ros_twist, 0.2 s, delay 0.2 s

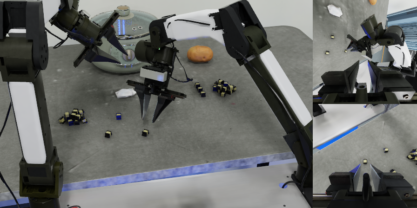R 279 28 43, -45 34 -83, 59 81 1, 26. L 286 97 227, 2 -74 -67, 3 -67 74, 25. Camera -756 208 748, 83 -16 -53, -19 -98 0

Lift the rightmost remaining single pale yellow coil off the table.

right_twist: {linear: {x: -0.009, y: 0.009, z: -0.028}, angular: {x: 0.00, y: 0.00, z: 0.04}}
right_gripper: {position: 0.027}
left_twist: {linear: {x: 0.000, y: 0.000, z: 0.000}, angular: {x: 0.00, y: 0.00, z: 0.00}}
left_gripper: {position: 0.026}
